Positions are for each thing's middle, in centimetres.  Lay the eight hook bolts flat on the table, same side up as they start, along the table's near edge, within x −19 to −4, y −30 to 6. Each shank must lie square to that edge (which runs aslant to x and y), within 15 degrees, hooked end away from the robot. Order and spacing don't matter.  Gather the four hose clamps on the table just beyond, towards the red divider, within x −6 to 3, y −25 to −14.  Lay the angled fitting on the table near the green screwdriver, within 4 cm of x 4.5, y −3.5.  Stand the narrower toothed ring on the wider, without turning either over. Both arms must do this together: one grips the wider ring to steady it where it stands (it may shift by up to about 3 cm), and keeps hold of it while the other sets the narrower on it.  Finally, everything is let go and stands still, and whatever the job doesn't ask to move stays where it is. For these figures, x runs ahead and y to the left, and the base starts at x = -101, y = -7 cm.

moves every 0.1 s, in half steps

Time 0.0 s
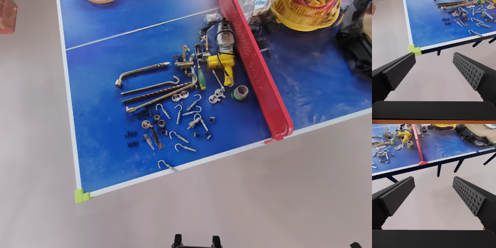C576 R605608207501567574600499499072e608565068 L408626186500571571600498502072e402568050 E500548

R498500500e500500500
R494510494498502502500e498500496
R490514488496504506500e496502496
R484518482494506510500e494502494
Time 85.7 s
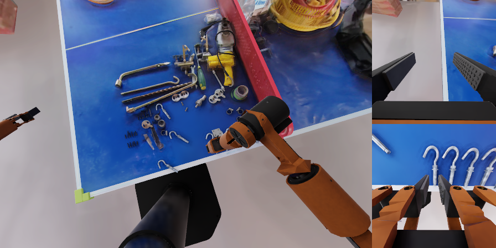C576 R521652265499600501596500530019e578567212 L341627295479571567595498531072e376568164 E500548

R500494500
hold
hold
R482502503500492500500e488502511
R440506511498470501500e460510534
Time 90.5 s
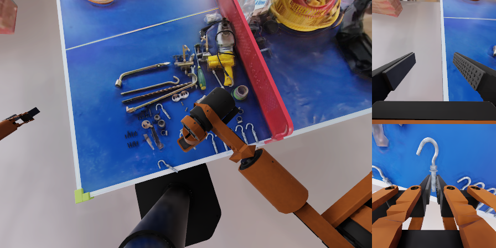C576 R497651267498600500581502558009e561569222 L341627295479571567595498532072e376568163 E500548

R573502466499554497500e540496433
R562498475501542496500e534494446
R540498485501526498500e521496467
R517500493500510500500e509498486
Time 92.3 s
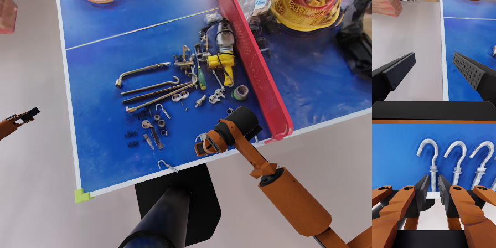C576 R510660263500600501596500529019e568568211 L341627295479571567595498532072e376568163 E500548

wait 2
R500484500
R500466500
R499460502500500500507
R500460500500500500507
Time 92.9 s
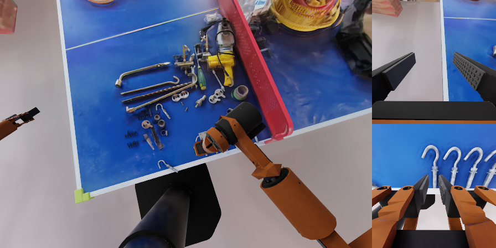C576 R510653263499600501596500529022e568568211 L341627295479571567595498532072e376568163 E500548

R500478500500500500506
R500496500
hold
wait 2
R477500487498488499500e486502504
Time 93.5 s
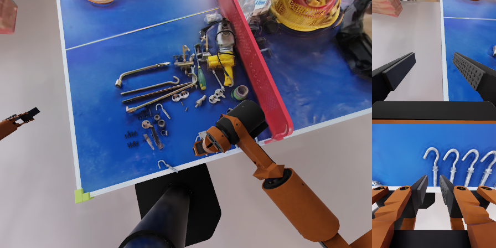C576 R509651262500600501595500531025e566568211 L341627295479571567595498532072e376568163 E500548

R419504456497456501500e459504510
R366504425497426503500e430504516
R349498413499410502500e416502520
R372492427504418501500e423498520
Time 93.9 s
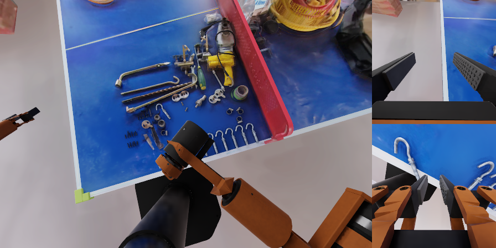C576 R484652247499600499565501576025e555569214 L341627295479571567595498532072e376568163 E500548

R419492456504446499500e450498514
R468496482502480501500e477498506
R492498498
hold
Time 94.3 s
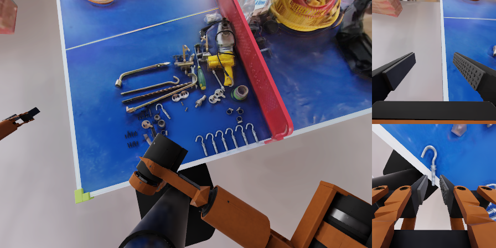C576 R476651243499600500551500586025e549568215 L341627295479571567595498532072e376568163 E500548

hold
hold
R497516501
R496532501501502498500
R498536499
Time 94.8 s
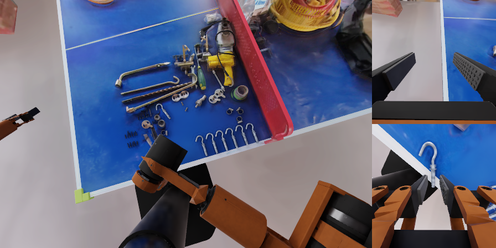C576 R477655243500600500552500585025e549568215 L341627295479571567595498532072e376568163 E500548

R498536499
R500524500
R500508500
R500502500500500500495
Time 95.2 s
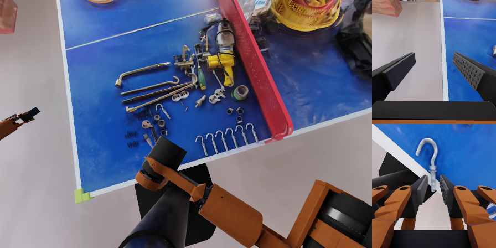C576 R476660243500600500552499585024e548568216 L341627295479571567595498532072e376568163 E500548

R500500500500500500495
R500500500500500500495
R500500500500500500495
R500500500500500500495
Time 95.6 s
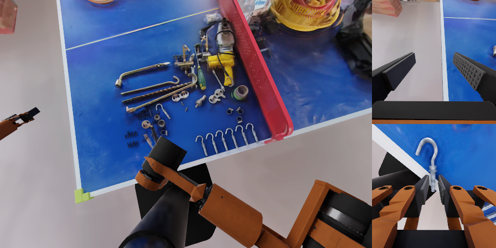C576 R476660243500600500552499585017e548568216 L341627295479571567595498532072e376568163 E500548

R500500500500500500495
R500500500500500500495
R500500500500500500495
R500500500500500500495
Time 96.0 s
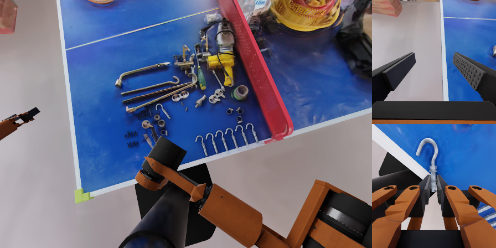C576 R476660243500600500552500585010e548568216 L341627295479571567595498532072e376568163 E500548

R500500500500500500495
R500500500500500500495
R500500500500500500495
R500500500500500500495
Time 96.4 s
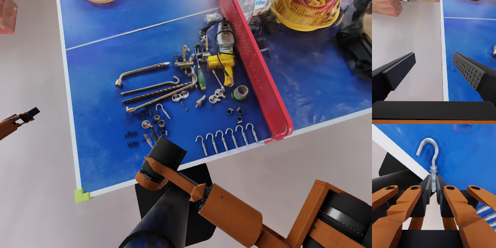C576 R476660243500600500552500585009e548568216 L341627295479571567595498532072e376568163 E500548

R500492500500500500508
R500486500
R500462500
R500440500
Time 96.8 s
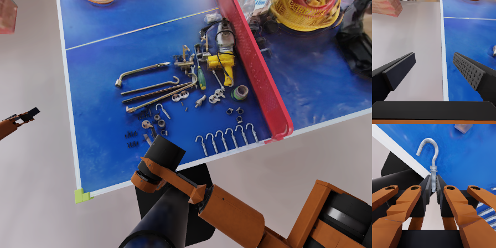C576 R475654243500600501552499585009e548568216 L341627295479571567595498532072e376568163 E500548

R499462502
R500492500
hold
hold
R508500507499510502500e504500499
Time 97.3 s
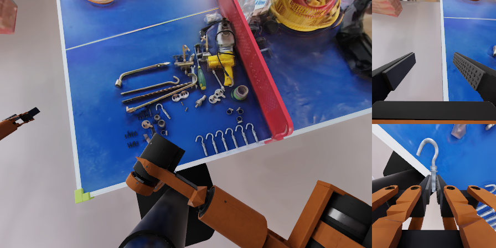C576 R476651244499600501553500585009e549568215 L341627295479571567595498532072e376568163 E500548

R528500523497534501500e517500493
R555500544498558499500e527500487
R580502560498574499500e539500483
R592502562500576500500e544500480
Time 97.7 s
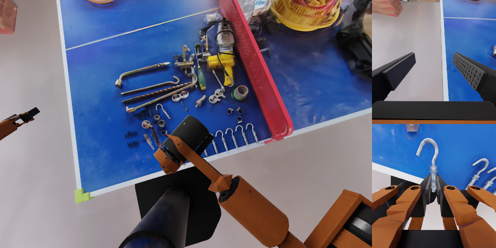C576 R489651254499600500585501552009e554568213 L341627295479571567595498532072e376568163 E500548

R585500556503566499500e539498483
R556500534501540498500e524498491
R523500513500514500500e509500497
R506500502
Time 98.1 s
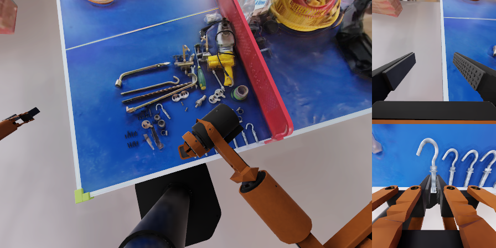C576 R499651260499600501596500529009e559568211 L341627295479571567595498532072e376568163 E500548

hold
hold
hold
R499516502
R501532503501498498500
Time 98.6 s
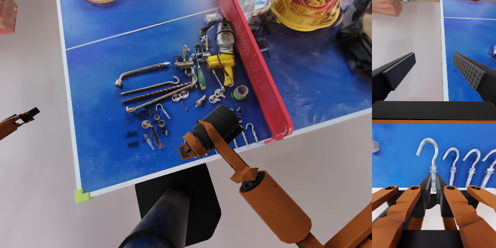C576 R499653260500600500596500529009e559568211 L341627295479571567595498532072e376568163 E500548

R502536501
R502538501
R500524500
R499508502
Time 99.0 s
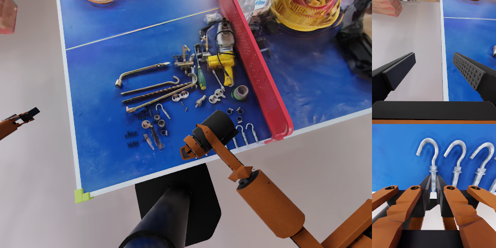C576 R500660260501600500596499529009e559568211 L341627295479571567595498532072e376568163 E500548

R499502502500500500514
R500500500500500500511
R500500500500500500508
hold
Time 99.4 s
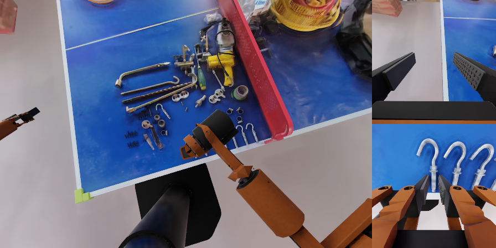C576 R500660260500600501596499529019e559568211 L341627295479571567595498532072e376568163 E500548

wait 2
R500484500
R500466500
R500462500500500500521
R500464500500500500521
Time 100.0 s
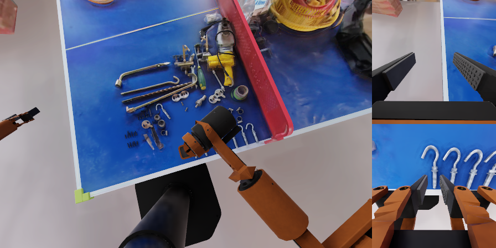C576 R499654260500600501596500530025e559568211 L341627295479571567595498532072e376568163 E500548

R500480500500500500514
hold
hold
hold
R490500505500502500500e492500506
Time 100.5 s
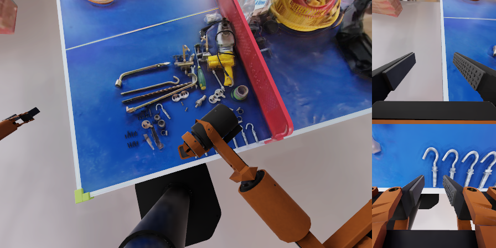C576 R499652260500600501596500529038e557568212 L341627295479571567595498532072e376568163 E500548

R466506523499510502500e469500526
R434510544499518502500e443500549
R413508559499520502500e422494568
R398498565499522502500e412486575
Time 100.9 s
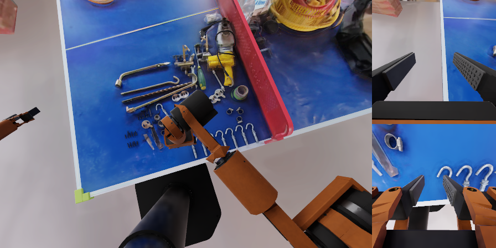C576 R485654269500600499599501515038e546567222 L341627295479571567595498531072e376568164 E500548

R397492562500522500500e409478577
R405488557502518501500e419474567
R424486543502512501500e434474553
R454488526502506501500e461482532
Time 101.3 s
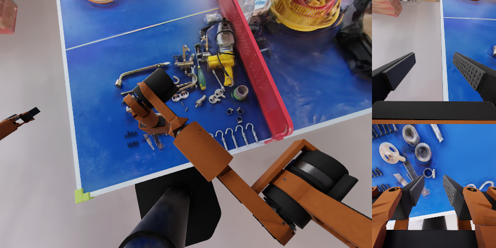C576 R468652279499600500600501503038e531563234 L341627295479571567595498531072e376568164 E500548

R482494511e485492514
R497498503
hold
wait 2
R497514503
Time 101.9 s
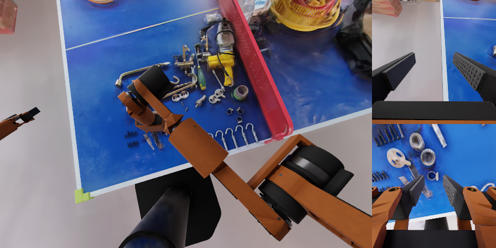C576 R467652281499600501600501503038e529562236 L341627295479571567595498531072e376568164 E500548

R496528505501500498500
R499534504
R500536500
R500522500
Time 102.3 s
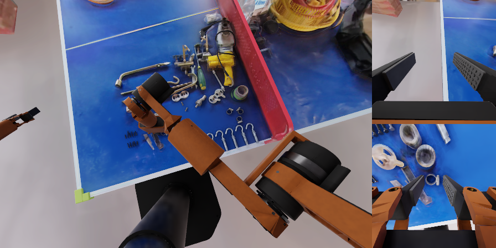C576 R467659281500600501600500503038e528562237 L341627295479571567595498531072e376568164 E500548

R500508500e506500514
R500502500500502500495e506500514
R499500502500500500495
R499500502500500500495
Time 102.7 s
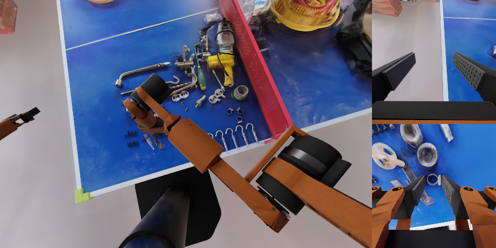C576 R466660281500600501600500502034e529561239 L341627295479571567595498531072e376568164 E500548

R500500500500500500495
R502500501500500500495
R500500500500500500495
R500500500500500500495
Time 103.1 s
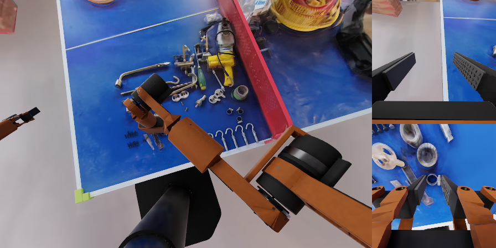C576 R466660281500600501600500502030e529561239 L341627295479571567595498531072e376568164 E500548

R500498500500500500495
R500498500500500500495
R500494500500500500507
R500488500
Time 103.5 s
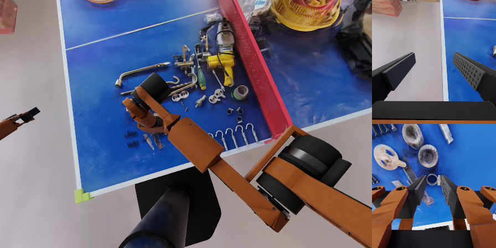C576 R465659281500600501600500503029e529562239 L341627295479571567595498531072e376568164 E500548

R500452500
R500418500
R500448500
R502488501
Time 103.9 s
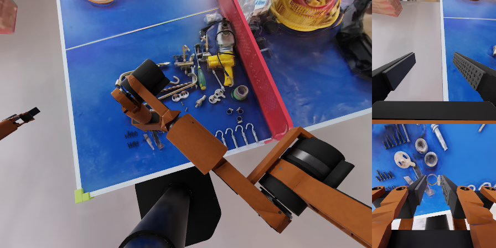C576 R465648281499600501600501503029e531562238 L341627295479571567595498531072e376568163 E500548

hold
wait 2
R524506503497510501500e516506496
R591516516491538503500e564520484
R680524533489570503500e617530467
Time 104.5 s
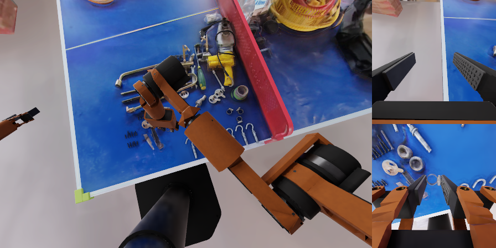C576 R473649283498600498599502490029e535564237 L340627295479571567595498532072e376568163 E500548

R758520547494588500500e656530450
R793502549501586496500e667516441
R766482541507570492500e643500450
R676478526507542492500e593494470
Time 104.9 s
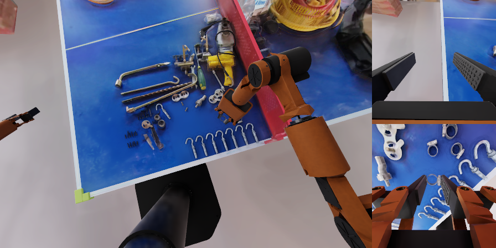C576 R533649294499600500573501432029e569568226 L341627295479571567595498531072e376568163 E500548

R571490507501514496500e537496488
R513498500
hold
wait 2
R502528501
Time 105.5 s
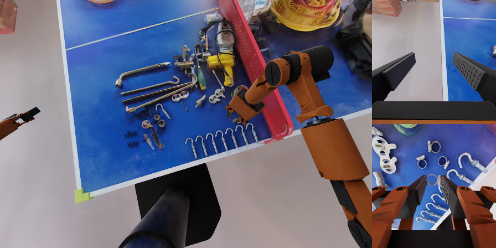C576 R539649294500600500571500429029e573567224 L341627295479571567595498531072e376568164 E500548

R504554501
R501550498
R501540498
R500524500
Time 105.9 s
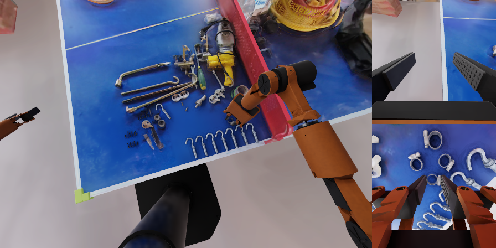C576 R539659293500600500571500429029e572567224 L341627295479571567595498531072e376568164 E500548

R498508499
R500502500502500501514
R500500500502500501511
R500500500500500500508
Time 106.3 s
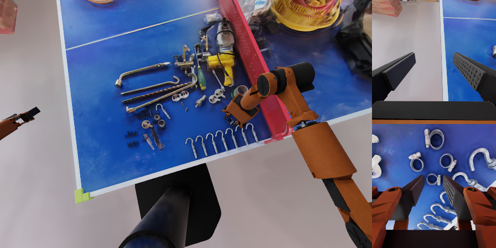C576 R539659294500600501571501429039e572567224 L341627295479571567595498531072e376568164 E500548

hold
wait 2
R499484502
R500466500
R500454500500500500495
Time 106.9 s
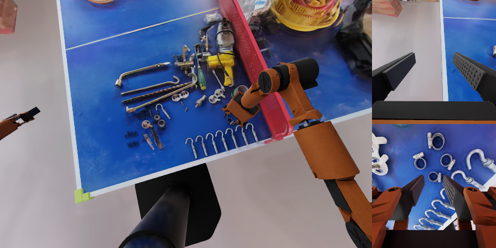C576 R538655294500600501571501430038e572567224 L341627295479571567595498531072e376568164 E500548

R499446502500500500495
R500468500500500500495
R502492499500500500495
R502500501500500500495
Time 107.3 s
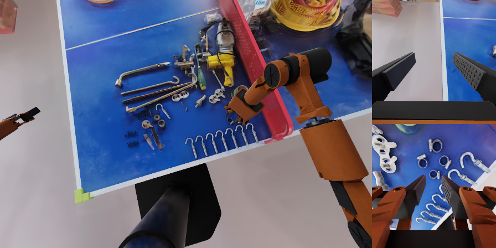C576 R538649294500600501571501430033e573567224 L341627295479571567595498531072e376568164 E500548

R500500500500500500495
hold
hold
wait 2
R491502501500496500500e494500505
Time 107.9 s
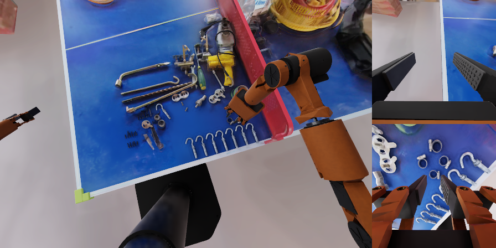C576 R538649294500600501571501430028e572567225 L341627295479571567595498531072e376568164 E500548

R466506502498486501500e481502513
R436512505497472503500e465502525
R403514510498458506500e450502535
R378512511498446508500e436500545
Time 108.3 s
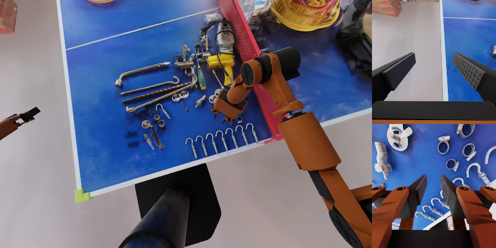C576 R523652295497600498587502451028e564567230 L341627295479571567595498531072e376568164 E500548

R364508513498438508500e425496552
R362502514500432506500e420490555
R360498514503428505500e418484556
R368492514503426503500e418478554
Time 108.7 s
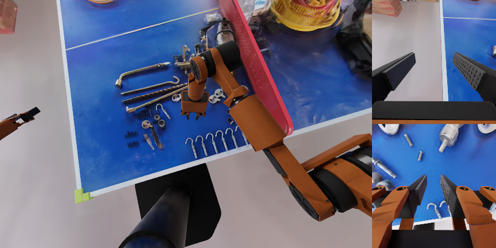C576 R497653297495600496600505495028e550566240 L341627295479571567595498531072e376568164 E500548

R383488514504428499500e421474553
R397484516507434498500e430472545
R413484517507442498500e438472539
R435484515507452498500e451474531
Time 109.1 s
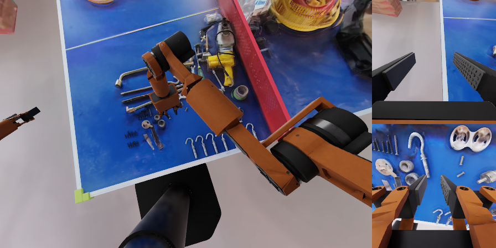C576 R473651300498600498587503549028e533559251 L341627295479571567595498531072e376568164 E500548

R456488514505464497500e464480522
R474492509503480497500e477486514
R490496505502494499500e492494506
hold
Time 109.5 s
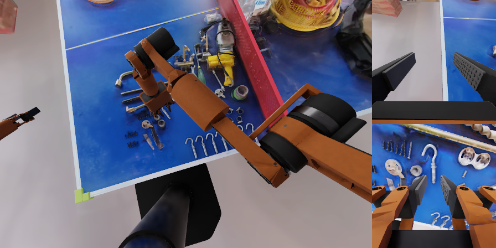C576 R468649302500600500580500560028e529557254 L341627295479571567595498531072e376568164 E500548

hold
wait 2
R498522501
R494544505500498500500
R497544503
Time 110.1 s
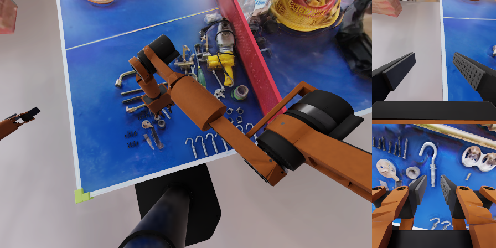C576 R468655302500600500580500560028e528556254 L341627295479571567595498531072e376568164 E500548

R497538503
R498524499
R498508499
R500502500500500500495
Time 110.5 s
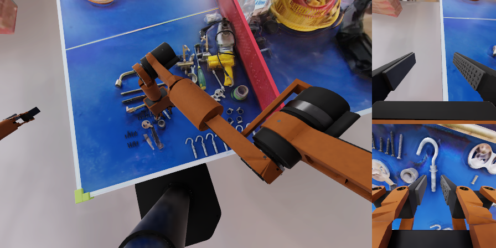C576 R468660302500600500580500560028e526555255 L341627295479571567595498531072e376568164 E500548

R500500500500500500495
R500500500500500500495
R500500500500500500495
R499498502500500500495
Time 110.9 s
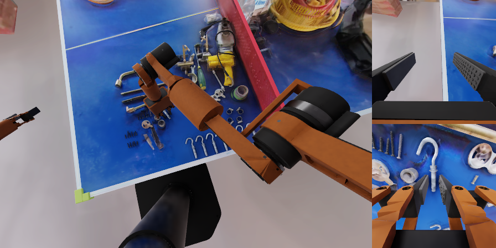C576 R468660302500600500580500560020e526555255 L341627295479571567595498531072e376568164 E500548

R500500500500500500495
R500500500500500500495
R500500500500500500495
R500500500500500500495
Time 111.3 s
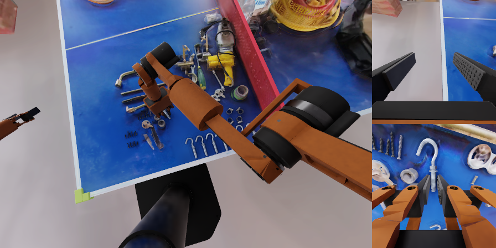C576 R468660302500600500580500560014e526555255 L341627295479571567595498531072e376568164 E500548

R500500500500500500495
R500500500500500500495
R500498500500500500495
R500500500500500500495
